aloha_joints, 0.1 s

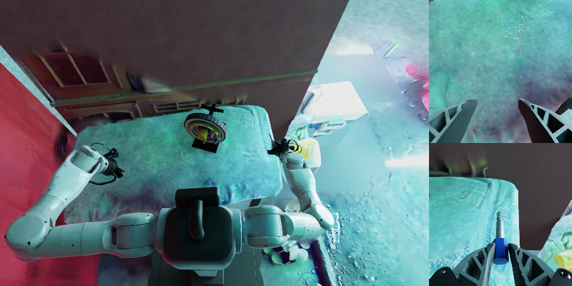R joints 100 35 -114 -74 55 13 9, 534 -412 67, 82 15 -55, 15 -99 -4, 18. L joints 70 15 -55 -111 -63 43 -35, 350 380 214, 26 -22 -94, -64 -77 0, 51. Camera -169 -33 1320, 50 -3 -86, -5 -100 0
[1.222, 0.269, -0.960, -1.945, -1.094, 0.749, -0.607, 0.62, 1.737, 0.603, -1.988, -1.288, 0.964, 0.221, 0.157, 0.22]

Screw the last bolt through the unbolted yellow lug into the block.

[1.222, 0.268, -0.960, -1.945, -1.094, 0.749, -0.607, 0.63, 1.516, 0.513, -1.875, -1.500, 1.090, 0.198, 0.061, 0.06]
